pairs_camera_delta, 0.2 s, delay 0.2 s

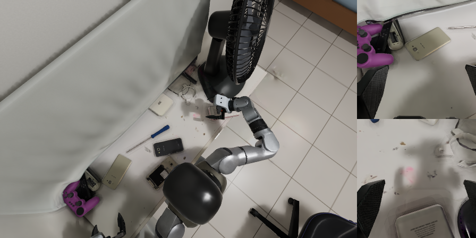R 144 -52 851, -79 4 62, 14 -96 25, 82. L -245 354 615, -35 -54 77, 89 -44 9, 82. Camera 884, 0 -28 -96

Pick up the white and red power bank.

R: position x=+60 y=-11 z=+15 rotation rx=+3.3 ry=+6.9 rz=-9.4
